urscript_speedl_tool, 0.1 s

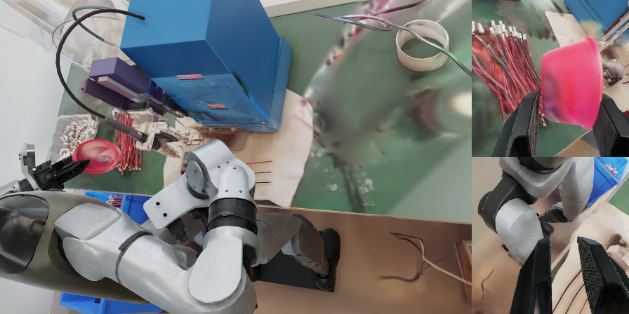R -390 594 114, -65 73 -20, -52 -23 82, 19. L -685 609 250, 72 44 53, 69 -43 -58, 35. Camera 722, -44 85 28, 89 46 0

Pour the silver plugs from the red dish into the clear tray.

speedl(in_tool([0.000, 0.000, 0.000, 0.00, 0.00, 0.00]), a=5) # right
rq_move(194) # right
speedl(in_tool([-0.029, 0.039, 0.031, -0.18, -0.11, -0.17]), a=5) # left
rq_move(169) # left
